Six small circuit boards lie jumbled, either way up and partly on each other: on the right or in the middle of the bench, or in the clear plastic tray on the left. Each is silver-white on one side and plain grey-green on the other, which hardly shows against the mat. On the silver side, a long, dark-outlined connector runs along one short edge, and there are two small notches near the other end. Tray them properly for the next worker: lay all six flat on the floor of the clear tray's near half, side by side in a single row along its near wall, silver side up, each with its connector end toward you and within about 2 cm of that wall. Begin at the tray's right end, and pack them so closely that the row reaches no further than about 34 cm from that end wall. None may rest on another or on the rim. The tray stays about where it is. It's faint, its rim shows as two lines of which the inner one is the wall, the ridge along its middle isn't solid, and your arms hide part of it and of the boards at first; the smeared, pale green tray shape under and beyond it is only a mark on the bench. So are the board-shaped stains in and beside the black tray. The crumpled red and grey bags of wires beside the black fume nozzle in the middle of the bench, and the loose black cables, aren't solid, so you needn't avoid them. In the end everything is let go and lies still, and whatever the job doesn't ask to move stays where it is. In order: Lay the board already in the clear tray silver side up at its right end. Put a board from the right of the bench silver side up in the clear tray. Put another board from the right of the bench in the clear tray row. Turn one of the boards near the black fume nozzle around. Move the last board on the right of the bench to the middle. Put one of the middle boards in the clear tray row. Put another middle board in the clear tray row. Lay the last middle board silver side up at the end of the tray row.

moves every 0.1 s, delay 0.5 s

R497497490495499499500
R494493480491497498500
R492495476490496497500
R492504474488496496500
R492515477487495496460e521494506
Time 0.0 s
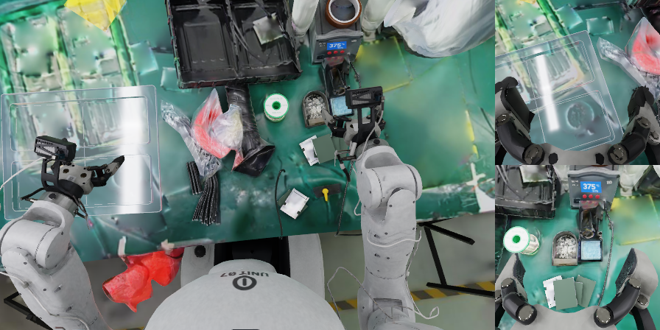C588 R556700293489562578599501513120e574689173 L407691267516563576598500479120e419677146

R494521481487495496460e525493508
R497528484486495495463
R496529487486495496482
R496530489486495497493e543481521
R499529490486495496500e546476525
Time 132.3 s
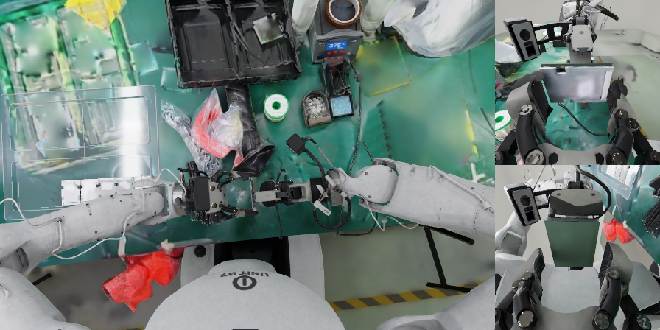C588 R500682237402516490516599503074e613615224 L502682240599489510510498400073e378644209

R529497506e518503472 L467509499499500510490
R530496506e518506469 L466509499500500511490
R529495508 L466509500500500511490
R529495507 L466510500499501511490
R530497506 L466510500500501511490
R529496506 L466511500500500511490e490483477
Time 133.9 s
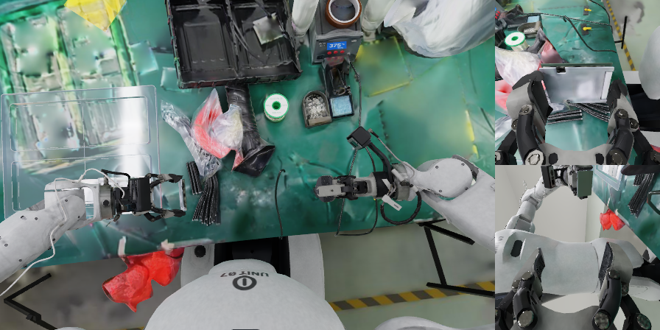C588 R532678240402516490516599503074e627619197 L455696238592538509510499400073e365619185

L464511502500500512490
L464511502500500511490
L464511501499500511490
L465510501499500511490
L465510501500500511490
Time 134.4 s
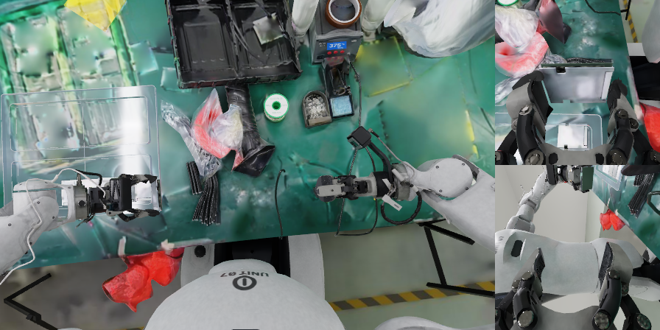C588 R532678240402516490516599504074e627619197 L439701237583555508510500400073e364614179

L464511501500500512490
L464511501499499512490
L465510501500500511490
L465510501500500511490
L464511501499499511490e500493502
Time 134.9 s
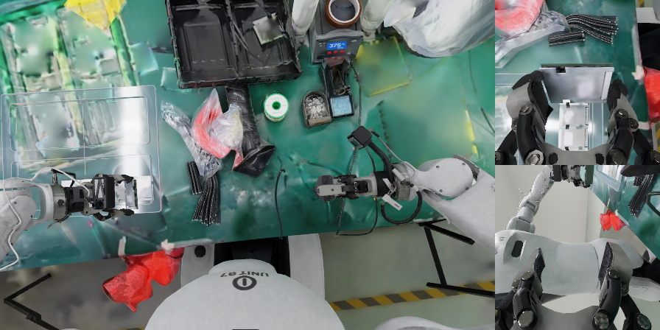C588 R532678241402516490516599503074e627619197 L421707237571570506509500400073e364611176

L464511500499500512490e500494504
L463513497498500512490
L464512497499500511490
L464511499499500511490
L465511499499500511490
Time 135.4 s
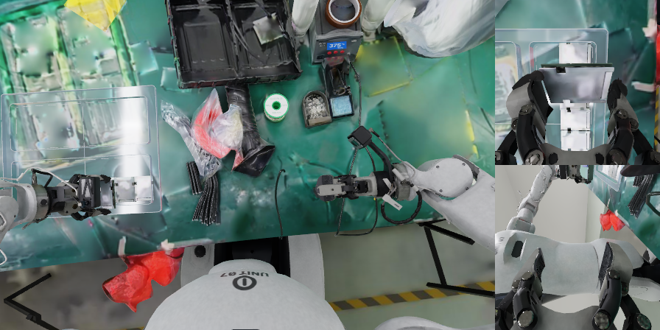C588 R532678241402516491516599503074e627619197 L402712237553584506509501400073e364609174

L465511499499500512490
L466512499499500511490
L466512499499500511490
L465512499499500511490
L466513498499500511490
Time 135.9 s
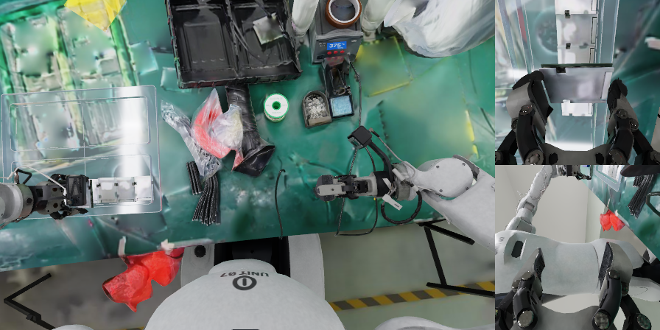C588 R532678241402516491516599503074e627619197 L383718236534594504509501400073e365608175

L467513498499500511490
L481509498499500506490
L484509498499500505490
L482510498499500506490
L482510497499500506490
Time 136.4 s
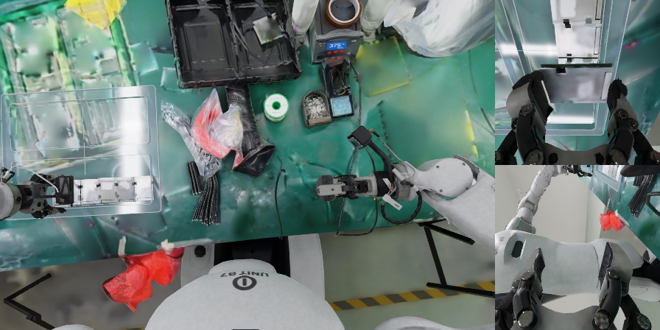C588 R532678241402516491516599503074e627619197 L367723236516599503508502400073e364609176

L487508498499500504490
L491508498499500503490
L493509498
L494509497
L495508497499500501490
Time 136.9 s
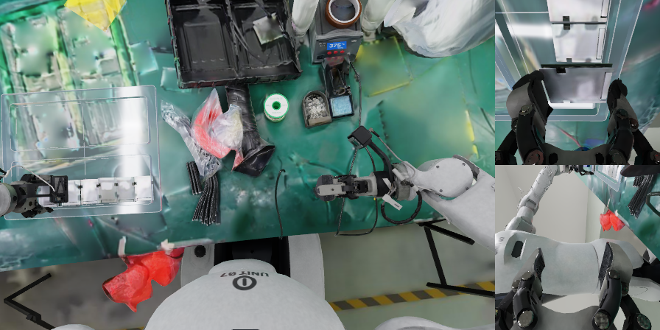C588 R532678241402516491516599503074e627619197 L356727236503600502508502400073e364611178

L496507498
L497506498
L496506497499500501490
L496507497
L497505498
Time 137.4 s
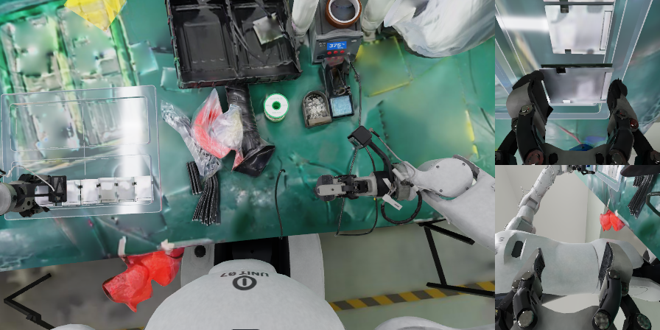C588 R532678241402516491516599503074e627619197 L352731236499600502508502400073e364613179

L499503498
L500502498
L500501498
L500501498
L500501498
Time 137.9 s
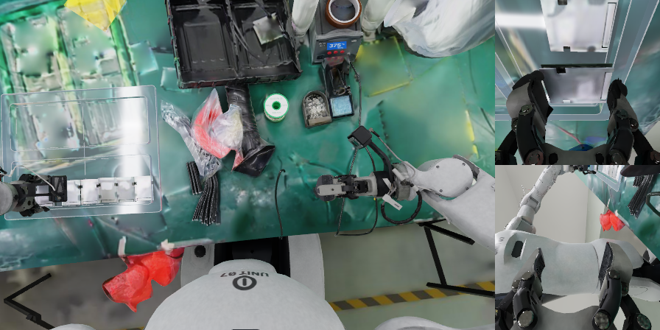C588 R532678241402516491516599503074e627619197 L350733236498600501508501400073e364615180

L500502498
L500502498
L500501498
L500501498
L500501498
L500501498
L500501498
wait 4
L499503500
L498505500
L498506500
L498505501
L499505501
L499505501
L499506501
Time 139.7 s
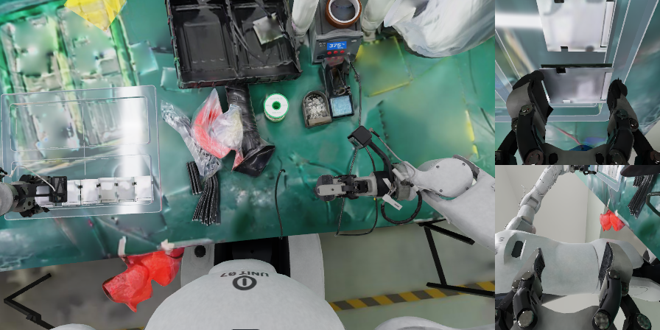C588 R532678241402516491516599503074e627619197 L350734235498600500508501400073e364616181

L498505501
L499505500
L499506500
L500507501
L500505501
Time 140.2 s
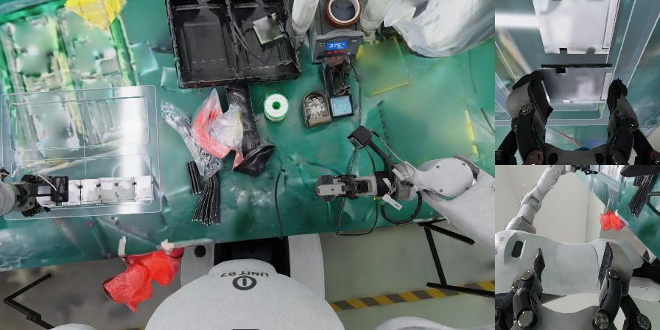C588 R532678241402516491516599503074e627619197 L349737235498600500508501400073e364617182

L500504501
L499504501
L500504501
L500504500
L502503500
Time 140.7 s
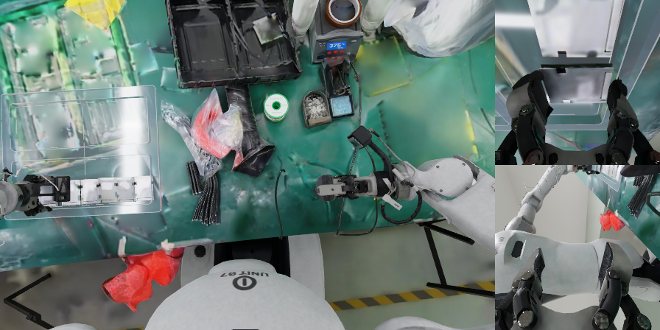C588 R532678241402516491516599503074e627619197 L349739235498600500508501400073e364619183

L504503500
L506503501
L507503500
L504502500501500500514
L502501501500500500506
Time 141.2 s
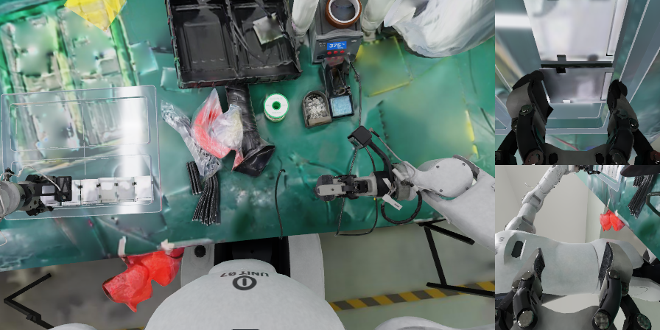C588 R532678241402516491516599503074e627619197 L349741235498600500508501400073e365620184

L501500500500500500505
hold
hold
hold
hold
